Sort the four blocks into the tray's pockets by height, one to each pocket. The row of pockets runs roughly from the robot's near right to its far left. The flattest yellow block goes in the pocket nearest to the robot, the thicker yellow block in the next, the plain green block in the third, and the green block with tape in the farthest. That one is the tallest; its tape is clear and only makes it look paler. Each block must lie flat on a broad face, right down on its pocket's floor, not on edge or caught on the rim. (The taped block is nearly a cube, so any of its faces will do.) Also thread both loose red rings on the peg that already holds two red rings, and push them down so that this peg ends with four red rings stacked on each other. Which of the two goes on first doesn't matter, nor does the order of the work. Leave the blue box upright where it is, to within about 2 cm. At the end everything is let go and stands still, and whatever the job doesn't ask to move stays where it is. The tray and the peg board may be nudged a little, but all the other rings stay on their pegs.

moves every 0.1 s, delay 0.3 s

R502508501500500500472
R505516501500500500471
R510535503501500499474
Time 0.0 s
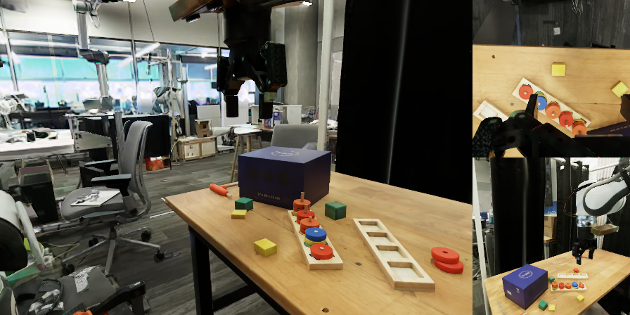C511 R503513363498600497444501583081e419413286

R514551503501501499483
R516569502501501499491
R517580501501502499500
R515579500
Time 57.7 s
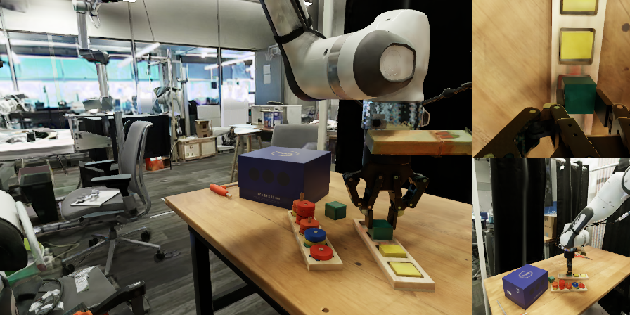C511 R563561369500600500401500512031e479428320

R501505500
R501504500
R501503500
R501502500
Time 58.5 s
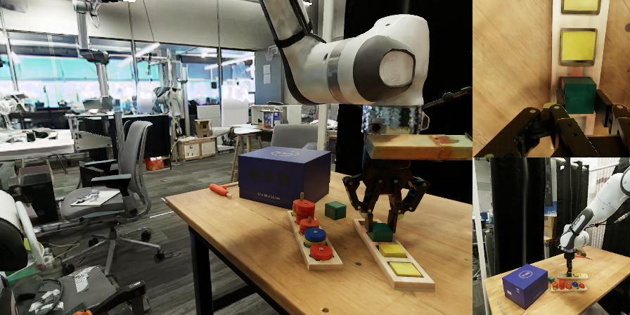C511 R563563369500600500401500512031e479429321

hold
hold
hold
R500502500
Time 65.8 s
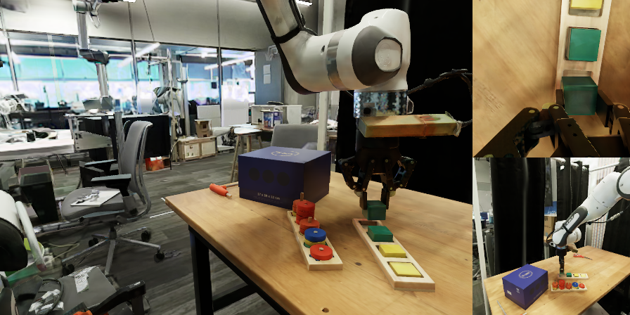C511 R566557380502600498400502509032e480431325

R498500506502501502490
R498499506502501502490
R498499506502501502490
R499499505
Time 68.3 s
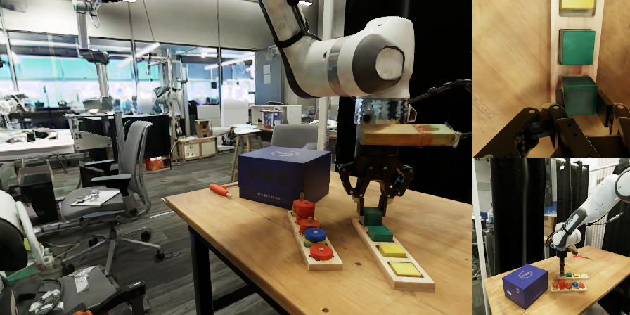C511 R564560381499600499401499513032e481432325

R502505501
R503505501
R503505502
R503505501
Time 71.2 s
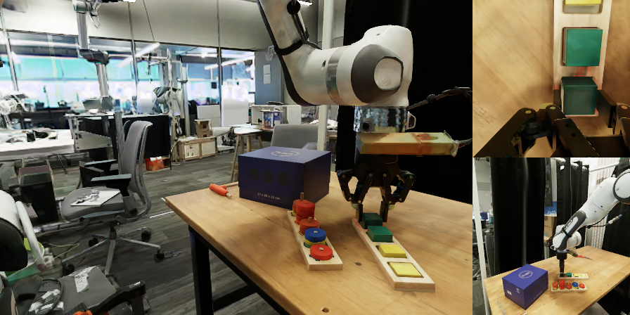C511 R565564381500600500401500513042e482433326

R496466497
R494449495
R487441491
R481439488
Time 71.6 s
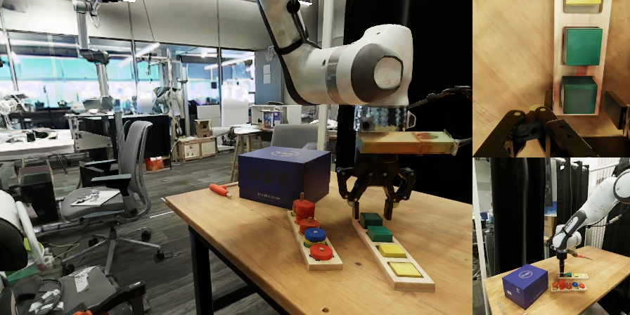C511 R565562381500600500401500513053e481432325

R480450488
R482462489
R485478491499500503500
R488490493499500503500
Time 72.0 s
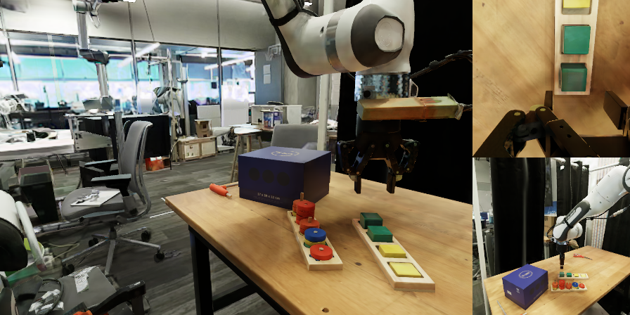C511 R565550381502600501401502513053e476427322

R491497495499500503500
R492499496499500503500
R493498497499500503500
R494497497
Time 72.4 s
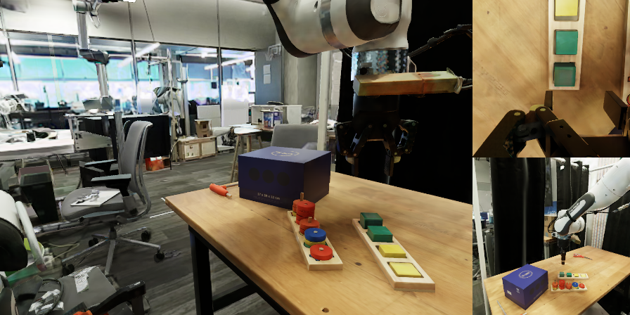C511 R563540379502600501401502512053e471423319

R495496498
R497496499
R499497500
R500498500
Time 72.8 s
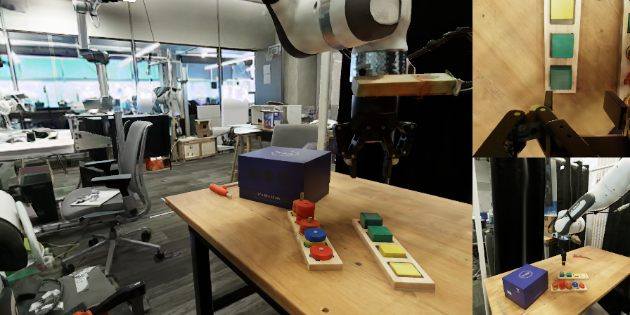C511 R561541379501600500401501513053e471423319

hold
hold
hold
hold
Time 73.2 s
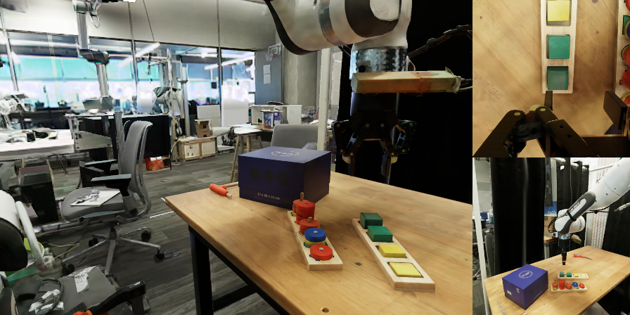C511 R560540378500600500401500512053e470423319

hold
hold
hold
hold
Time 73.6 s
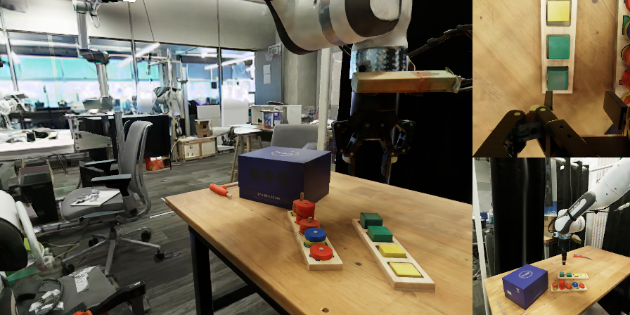C511 R560540378500600500401500512053e470423318

hold
hold
hold
hold
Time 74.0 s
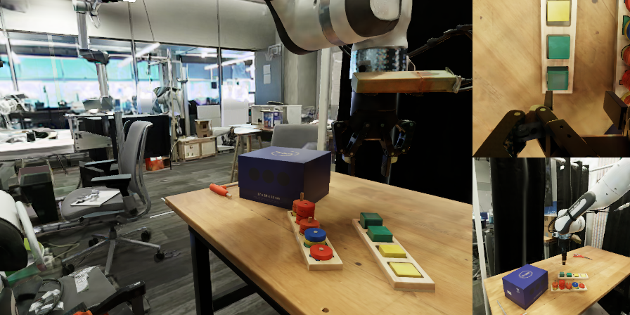C511 R560540378500600500401500512053e470423318

hold
hold
hold
hold
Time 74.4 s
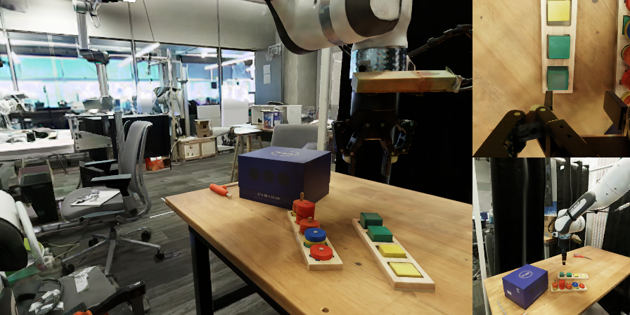C511 R560540378500600500401500512053e470423318

done
